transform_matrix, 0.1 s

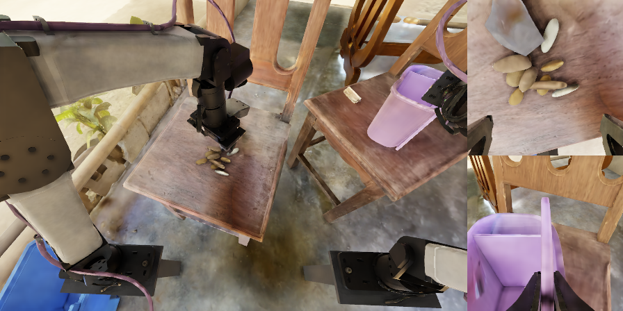R 358 -474 733, 67 -65 -36, -69 -73 5, 8. L 288 74 618, -1 -1 -100, -63 -78 1, 80. Camera -5 16 1034, 51 3 -86, 3 -100 -2
right matrix: 0.294 -0.685 0.666 0.358 -0.214 -0.726 -0.653 -0.474 0.931 0.050 -0.361 0.733; gripper: 0.008
left matrix: 0.777 -0.630 -0.009 0.288 -0.630 -0.776 -0.010 0.074 -0.001 0.014 -1.000 0.618; gripper: 0.080

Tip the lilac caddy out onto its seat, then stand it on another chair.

right matrix: 0.200 -0.723 0.662 0.358 -0.193 -0.691 -0.697 -0.481 0.961 0.012 -0.278 0.755; gripper: 0.000
left matrix: 0.778 -0.628 -0.013 0.288 -0.628 -0.778 0.003 0.075 -0.012 0.006 -1.000 0.617
